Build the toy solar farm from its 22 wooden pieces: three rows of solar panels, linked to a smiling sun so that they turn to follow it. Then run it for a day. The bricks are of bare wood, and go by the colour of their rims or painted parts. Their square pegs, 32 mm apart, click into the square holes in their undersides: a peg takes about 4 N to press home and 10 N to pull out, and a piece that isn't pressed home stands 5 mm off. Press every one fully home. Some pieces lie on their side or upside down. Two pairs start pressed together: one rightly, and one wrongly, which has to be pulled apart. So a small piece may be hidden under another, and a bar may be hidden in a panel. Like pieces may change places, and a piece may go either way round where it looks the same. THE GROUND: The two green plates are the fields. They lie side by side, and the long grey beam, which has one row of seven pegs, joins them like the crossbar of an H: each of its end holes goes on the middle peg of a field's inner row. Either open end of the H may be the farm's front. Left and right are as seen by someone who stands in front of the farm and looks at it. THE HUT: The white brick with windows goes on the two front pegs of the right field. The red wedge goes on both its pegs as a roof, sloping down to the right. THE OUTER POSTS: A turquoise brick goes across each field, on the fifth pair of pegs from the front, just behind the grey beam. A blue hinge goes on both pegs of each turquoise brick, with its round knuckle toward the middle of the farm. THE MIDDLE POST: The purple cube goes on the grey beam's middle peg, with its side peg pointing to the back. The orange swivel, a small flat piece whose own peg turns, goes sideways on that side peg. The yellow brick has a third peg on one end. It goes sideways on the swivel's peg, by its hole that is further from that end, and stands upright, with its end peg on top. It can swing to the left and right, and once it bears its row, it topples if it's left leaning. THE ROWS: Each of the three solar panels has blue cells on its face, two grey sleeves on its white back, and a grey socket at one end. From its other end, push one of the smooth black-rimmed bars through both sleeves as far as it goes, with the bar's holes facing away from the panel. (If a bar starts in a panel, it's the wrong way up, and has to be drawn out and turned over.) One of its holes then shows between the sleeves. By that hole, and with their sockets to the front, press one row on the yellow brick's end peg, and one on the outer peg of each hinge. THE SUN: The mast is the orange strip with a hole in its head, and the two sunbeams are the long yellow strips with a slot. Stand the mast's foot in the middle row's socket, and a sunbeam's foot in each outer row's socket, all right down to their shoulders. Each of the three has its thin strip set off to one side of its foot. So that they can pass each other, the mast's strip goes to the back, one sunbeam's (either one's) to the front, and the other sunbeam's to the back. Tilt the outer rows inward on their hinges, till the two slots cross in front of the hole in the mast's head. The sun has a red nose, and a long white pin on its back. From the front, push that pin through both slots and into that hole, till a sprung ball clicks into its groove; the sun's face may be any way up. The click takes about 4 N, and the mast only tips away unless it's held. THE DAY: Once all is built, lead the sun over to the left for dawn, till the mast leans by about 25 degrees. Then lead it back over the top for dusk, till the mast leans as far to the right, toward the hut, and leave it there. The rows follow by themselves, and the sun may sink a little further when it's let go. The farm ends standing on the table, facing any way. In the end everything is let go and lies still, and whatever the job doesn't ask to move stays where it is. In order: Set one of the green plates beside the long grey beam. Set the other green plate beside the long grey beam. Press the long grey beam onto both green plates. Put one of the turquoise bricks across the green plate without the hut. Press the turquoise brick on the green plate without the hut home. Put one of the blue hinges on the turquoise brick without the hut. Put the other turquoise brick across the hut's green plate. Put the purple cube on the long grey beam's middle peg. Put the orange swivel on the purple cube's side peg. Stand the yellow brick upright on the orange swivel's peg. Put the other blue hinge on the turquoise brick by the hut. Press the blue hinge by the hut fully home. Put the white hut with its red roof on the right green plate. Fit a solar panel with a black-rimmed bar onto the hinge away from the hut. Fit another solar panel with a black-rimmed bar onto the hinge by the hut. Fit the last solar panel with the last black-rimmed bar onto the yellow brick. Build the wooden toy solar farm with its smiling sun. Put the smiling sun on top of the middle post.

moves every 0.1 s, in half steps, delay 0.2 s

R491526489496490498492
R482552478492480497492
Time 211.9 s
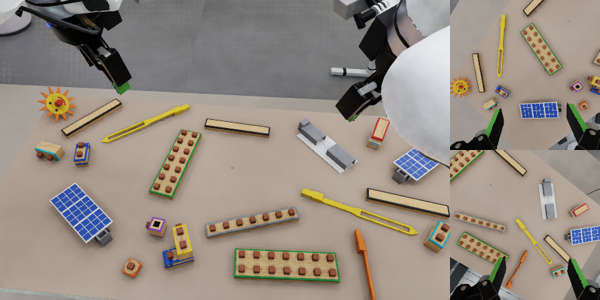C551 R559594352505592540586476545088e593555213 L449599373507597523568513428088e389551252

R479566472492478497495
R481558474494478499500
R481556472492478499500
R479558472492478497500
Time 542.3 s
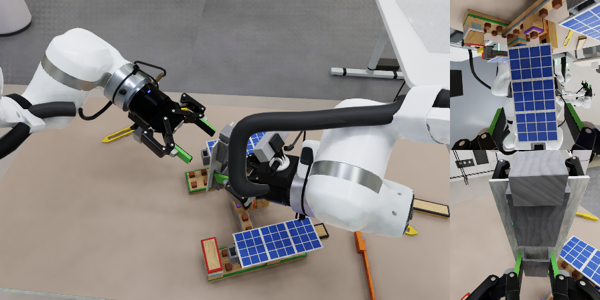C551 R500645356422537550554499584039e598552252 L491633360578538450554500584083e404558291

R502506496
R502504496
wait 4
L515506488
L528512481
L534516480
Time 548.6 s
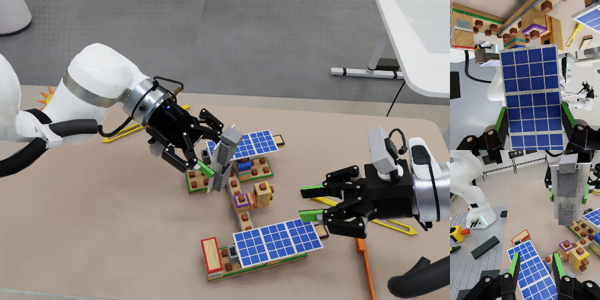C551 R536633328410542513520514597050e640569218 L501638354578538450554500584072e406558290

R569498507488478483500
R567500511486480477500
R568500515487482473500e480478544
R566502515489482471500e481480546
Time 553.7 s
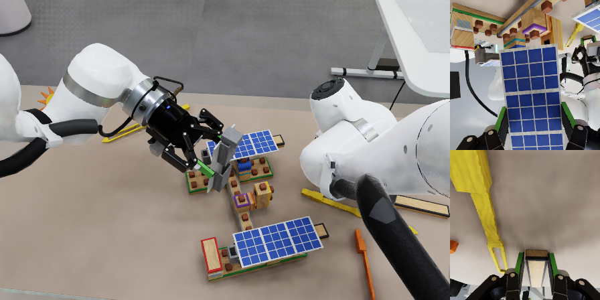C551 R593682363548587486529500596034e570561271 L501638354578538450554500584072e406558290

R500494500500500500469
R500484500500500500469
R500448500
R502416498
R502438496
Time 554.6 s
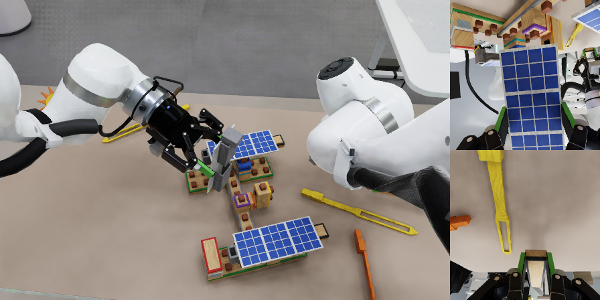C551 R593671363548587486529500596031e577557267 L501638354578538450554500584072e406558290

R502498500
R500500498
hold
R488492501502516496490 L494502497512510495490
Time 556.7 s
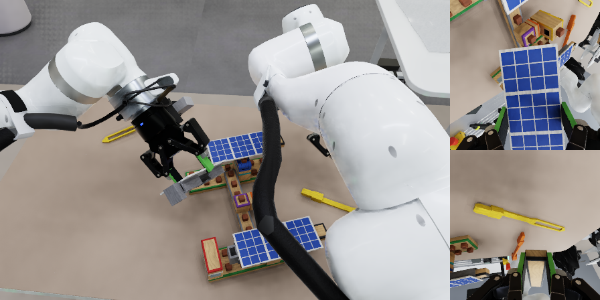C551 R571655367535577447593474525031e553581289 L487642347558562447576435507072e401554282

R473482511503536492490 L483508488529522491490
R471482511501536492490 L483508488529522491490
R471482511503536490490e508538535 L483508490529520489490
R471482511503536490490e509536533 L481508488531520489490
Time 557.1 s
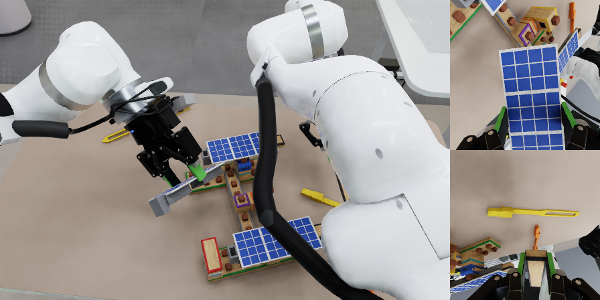C551 R565651369526576440594467498031e555587296 L483644345555569452569431480072e398553277

R471482509503534490490 L483508488531522489490
R471482509503536490490 L483506488529522491490
R473482511503536490490 L483508490529522491490
R471484509503536490490 L483508490529522489490
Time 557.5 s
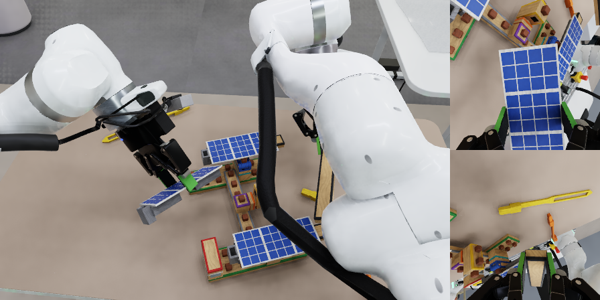C551 R559647370515576437588460473031e557593301 L480645343553574459558433454072e393551271

R471484509503534490490 L483508488529520489490
R471484509503536492490 L481508490529520489490
R471484509503536492490 L481506488529520489490
R471484509503536492490 L478508486527520491490
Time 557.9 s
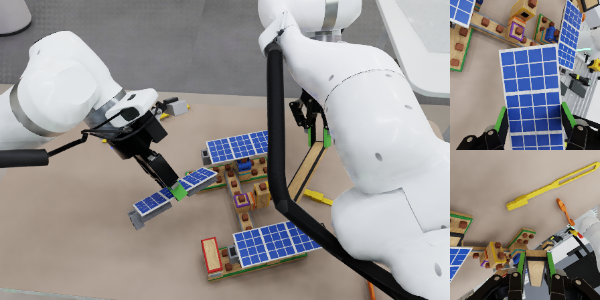C551 R553643372503577436574455450031e562594304 L476646341553578466544441432072e389551265

R469482507503536490490 L485508491514510495490
R469482507503536490490 L496504496
R468486505503536490490
R468490503503534492490
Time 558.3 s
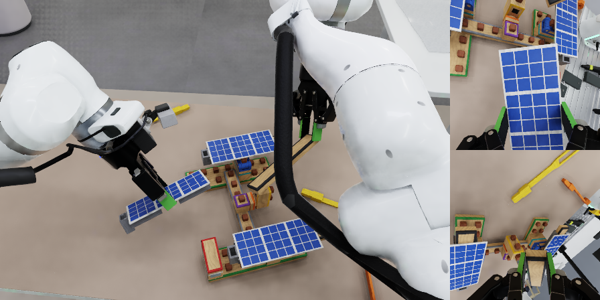C551 R547639373492578438554451431031e563592304 L473647339554580472533450420072e384551260

R478496500502520496490
R484500498502508498490
R486504497500506498490
R481504496
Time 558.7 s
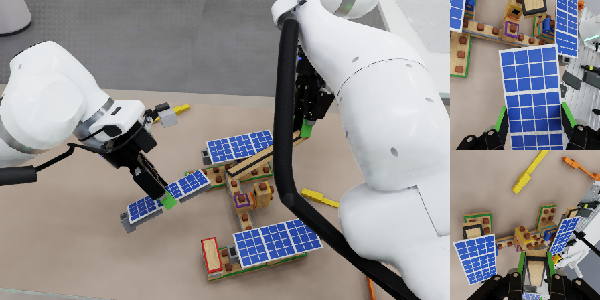C551 R542636374485580442538450422031e562589301 L473647340554580472533449420072e384551260

R483502496500504500490
R488502497502504498490
R488502497502504498490
R485502495502504500490
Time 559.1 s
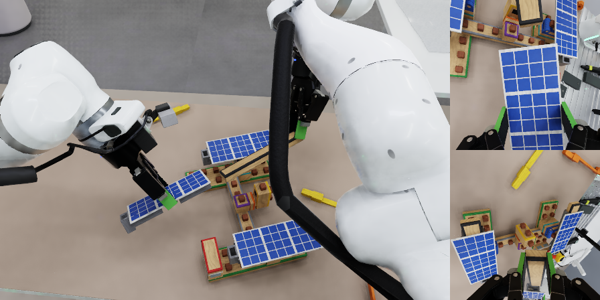C551 R539637373484580442535450421031e561588300 L473647340554579472533449420072e384551260

R492502499
hold
hold
hold
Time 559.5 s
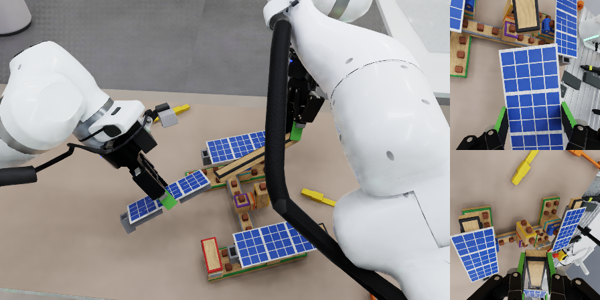C551 R536637372483580443534450420031e559587298 L473647340554579472533449420072e384551260

hold
R490502497498502500490
R481502494494504501490
R479504492
R483504494
R491500495
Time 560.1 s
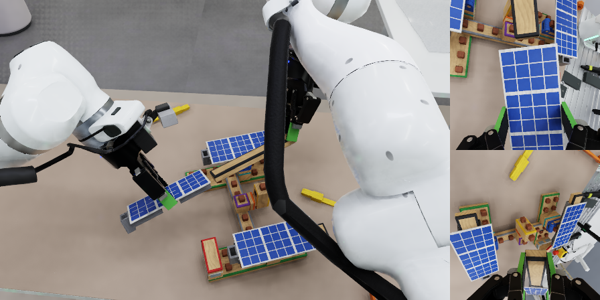C551 R534637371482579442532449420031e559587298 L473647340554579472533449420072e384551260

R492500497
R496500498
R494502497
R491502495
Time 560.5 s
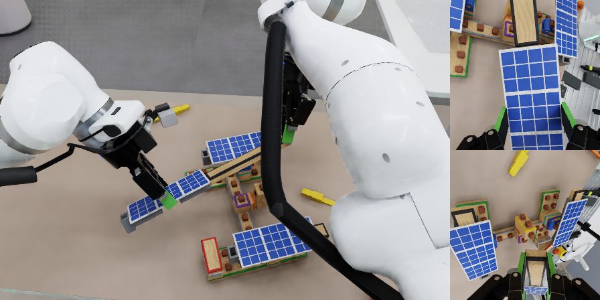C551 R532637370482579441532448421031e558588298 L473647340554579472533449420072e384551260

R487502493
R487502493
R494502497
hold
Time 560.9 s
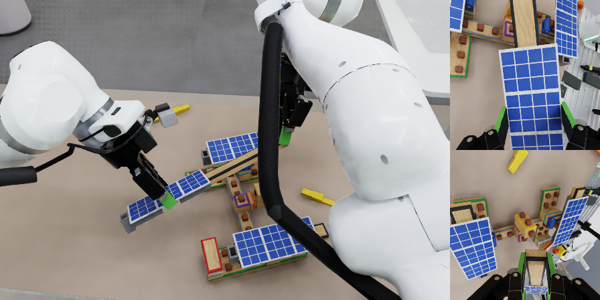C551 R530637369482579441532448421031e557587297 L473647340554579472533449420072e384551260

hold
hold
hold
hold
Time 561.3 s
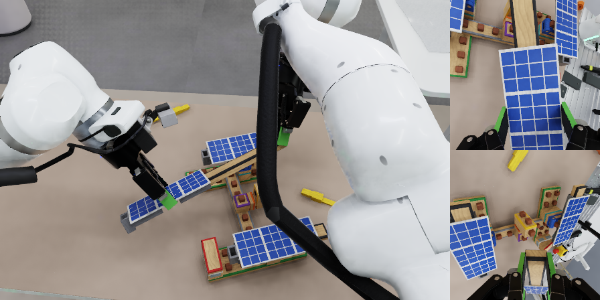C551 R529637369482579441532448421031e556587296 L473647340554579472533449420072e384551260

R479502488
R456506478
R439510470
R443510470
R449508473
R449506473
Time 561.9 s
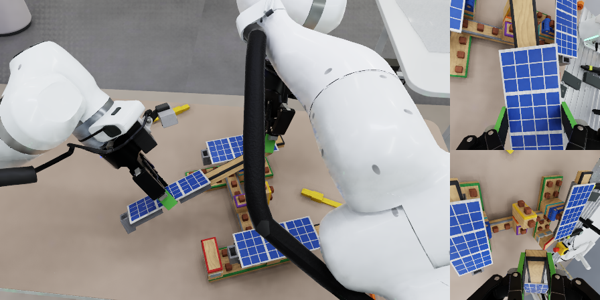C551 R520639364482579441533448421031e553585292 L473647340554579472533449420072e384551260

R456506478
R466506483
R479504490
R483502492
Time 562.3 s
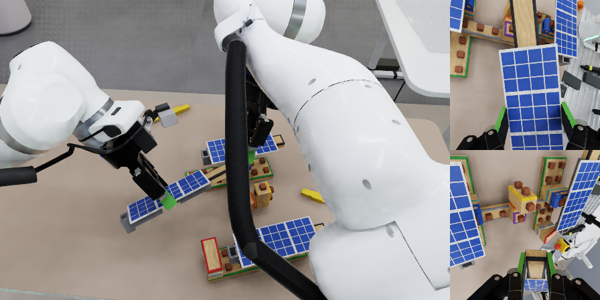C551 R510640359482579441532448421031e549584288 L473647340554579472533449420072e384551260

R468504483
R456506478
R464506484
R475504489
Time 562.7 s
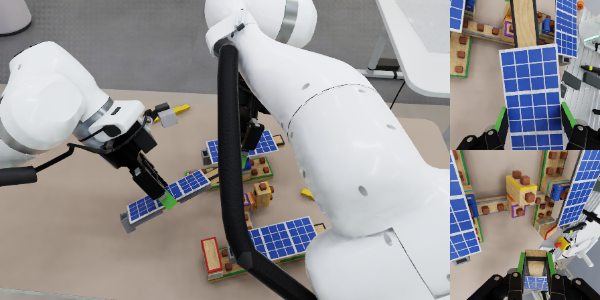C551 R505641357482579441532448421031e547584286 L473647340554579472533449420072e384551260

R481502490
R474504487
R477504488
R485502493
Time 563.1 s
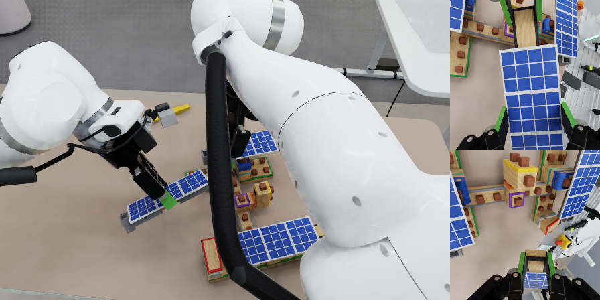C551 R499642354482579441532448421031e545583284 L473647340554579472533449420072e384551260

R489500495
R487502493
R485502493
R487502493
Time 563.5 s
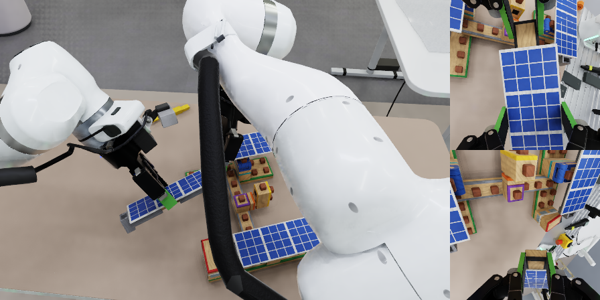C551 R496642352482579441532448421031e544583282 L473647340554579472533449420072e384551260

R489500495
R494500497
R494500499e491506495
R494500499e492506497
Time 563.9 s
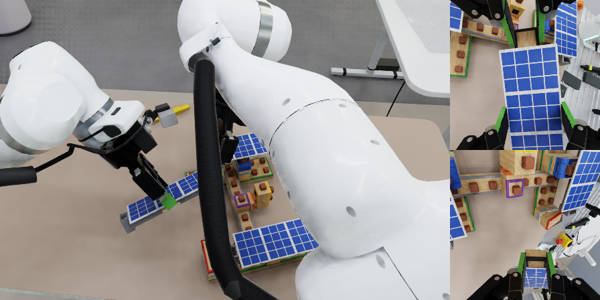C551 R494643351482579441532448421031e544583282 L473647339554579472533449420072e384551260

R494500497
R494500499
R494500499
R494500499
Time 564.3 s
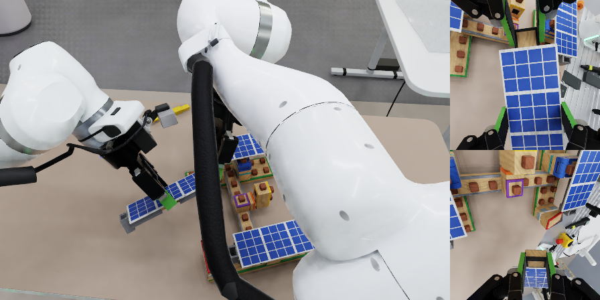C551 R494643351482579442532449420031e543584281 L473648339554579472533449420072e384551260

R496500498
R496500498
R496500498
R496500498
R496500498
R496500498
R496500498
R498500498500500500514
R500500500500500500509
R500500500500500500509
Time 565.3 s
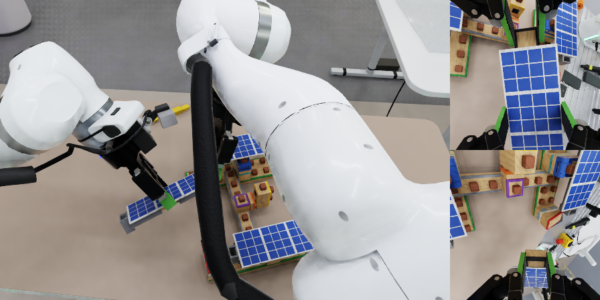C551 R494643351482579442532449420031e543584281 L473648339554579472533449420072e384551260

R506500501
R507496505
R507490509
R512480517
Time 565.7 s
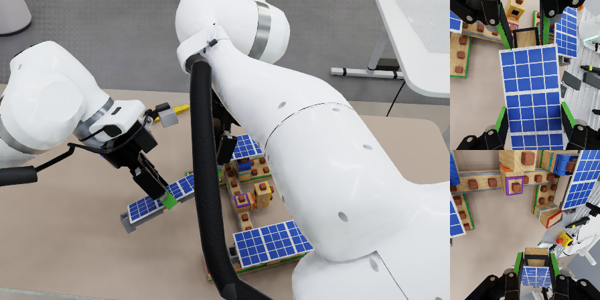C551 R493643351482579441532449421040e543584282 L473647340554579472533449420072e384551260

R512472523
R515464531
R514460535
R538486514504490502491
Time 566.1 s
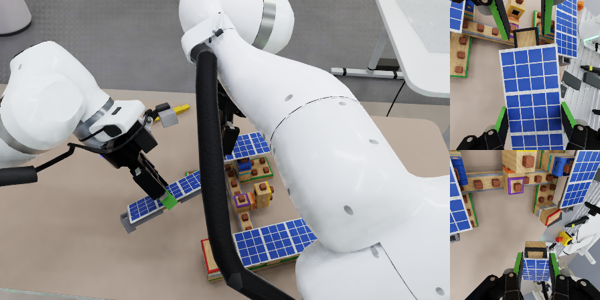C551 R494638354481579442532449420040e545585285 L473647340554579472533449420072e384551260

R557514492509480505491
R568532477511476507493
R564528477511476507500
R571526483509478507500
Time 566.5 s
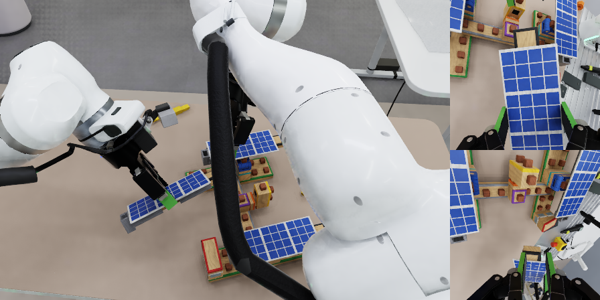C551 R502636356485581443541453422031e547584286 L473647340554579472533449420072e384551260

R571526483509478509500
R568526481511478509500
R568526479511478507500e499472450
R568526479511476507500e499476454 L527500507509504505490
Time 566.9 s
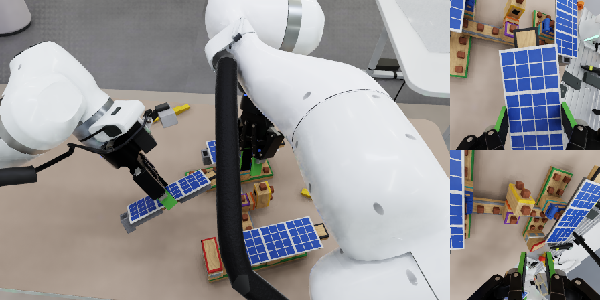C551 R515642352489583446557461428031e546577276 L473647340554579472533449420072e384551260

R568528481511476507500 L554500515515506511490
R568528481511478507500 L572502521518506514490
R570524479509478507500 L567504521517506512490
R570524479509476507500 L559502524517506510490
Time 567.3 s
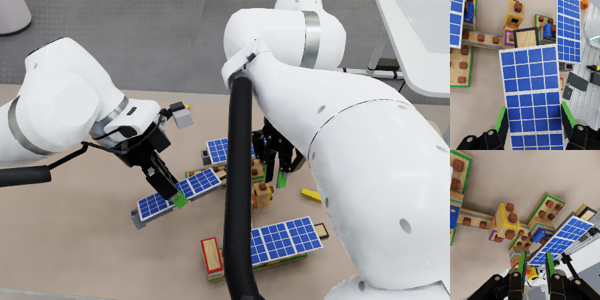C551 R528647348493587451571470436031e547571267 L480647341549584476532457416072e387551262

R566526479511476507500 L562500520517506512490
R566526479511476507500 L565502522517506512490
R568526479509476507500 L565502524517506512490
R568526481509476507500 L563502522517504512490
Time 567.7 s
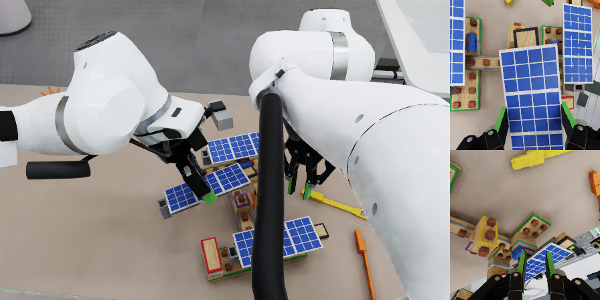C551 R541652344495590456583479448031e551565259 L493648345541590485530471409072e394551267

R568526481511478507500 L565502522517504512490
R566526479511478507500 L567500521517506510490
R566526477509476509500 L565502524517506512490
R566526479509476509500 L563504524517506512490
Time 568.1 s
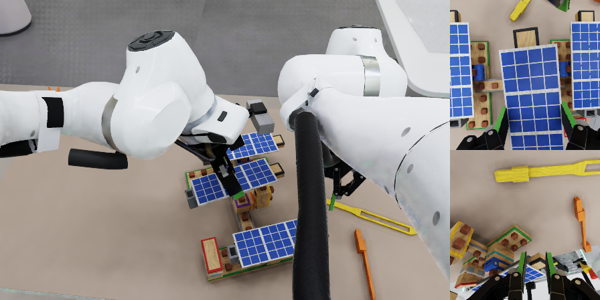C551 R554657341497592462591487461031e557561253 L507648349533594495528485405072e403553273

R566526481509476507500 L565506522517506512490
R541516488506486503500 L538504514511502507490
R535514488504488502500 L521514510506500503490
R537514488506484503500 L511524507
